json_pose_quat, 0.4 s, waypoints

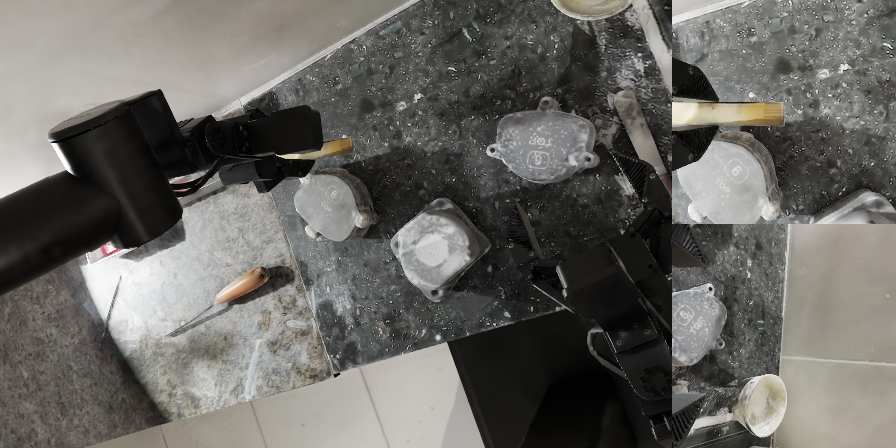R 279 -216 165, 83 14 -54, 16 -99 -2, 103. L 430 105 103, 0 0 -100, -98 21 0, 21. Camera 246 -295 851, 9 45 -89, -31 -83 -46
{"right": {"position": [0.279, -0.216, 0.165], "rotation": [0.045, -0.876, -0.066, -0.475], "gripper": 0.103}, "left": {"position": [0.430, 0.105, 0.103], "rotation": [0.002, -0.630, 0.777, 0.000], "gripper": 0.021}}

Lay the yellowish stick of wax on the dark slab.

{"left": {"position": [0.445, 0.061, 0.072], "rotation": [0.003, -0.649, 0.761, -0.001], "gripper": 0.010}}
